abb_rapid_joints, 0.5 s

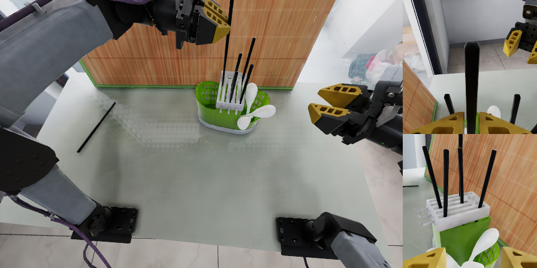R joints -15 49 36 -4 -66 -22, 266 -226 278, 62 78 -12, 79 -60 12, 34. L joints -24 111 110 -26 68 29, 381 -23 354, -6 -98 -17, -99 8 -7, 6. Camera 58 -1 551, 41 5 -91, 6 -100 -3
T_ROB_R: MoveAbsJ [-14.5,49.2,36.0,-3.6,-65.6,-22.3], vmax, fine, tool0;
T_ROB_R: g_MoveTo 34.0;
T_ROB_L: MoveAbsJ [-23.6,111.0,110.0,-26.1,67.9,29.3], vmax, fine, tool0;
T_ROB_L: g_MoveTo 5.5;

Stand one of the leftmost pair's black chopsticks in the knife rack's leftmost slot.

T_ROB_R: g_MoveTo 34.2;
T_ROB_L: MoveAbsJ [-23.4,115.5,115.7,-22.7,68.7,29.3], vmax, fine, tool0;
T_ROB_L: g_MoveTo 0.0;
